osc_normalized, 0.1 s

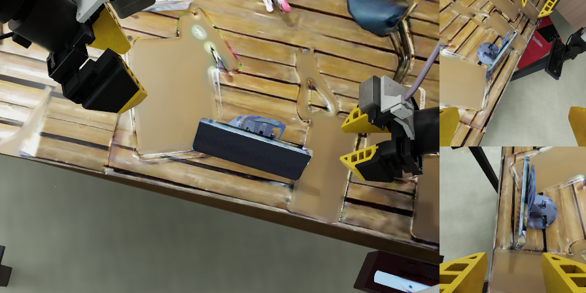R 249 -232 142, -15 76 -64, 97 0 -23, 45. L 247 70 244, -6 -78 -63, -77 -36 52, 94. Camera 0 3 846, 28 -8 -96, 17 -98 13

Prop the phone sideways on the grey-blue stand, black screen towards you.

[0.000, 0.000, 0.000, -0.004, 0.002, 0.002, 0.03, 0.000, 0.000, 0.000, 0.000, 0.000, 0.000, -1.00]
